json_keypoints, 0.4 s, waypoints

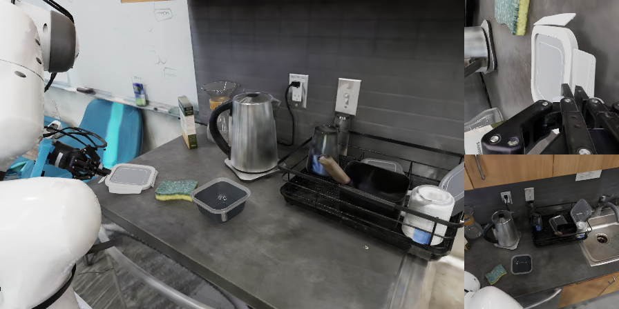R 373 400 40, 53 -67 -53, -35 40 -85, 10. Camera -56 -410 506, 71 53 -46, 57 -82 -5
{"arm": {"points": [310.0, 479.7, 103.1, 378.3, 393.9, 52.1, 368.0, 405.7, 27.1]}}

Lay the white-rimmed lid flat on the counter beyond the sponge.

{"arm": {"points": [320.2, 488.0, 96.4, 389.0, 404.5, 43.4, 382.4, 412.4, 26.2]}}
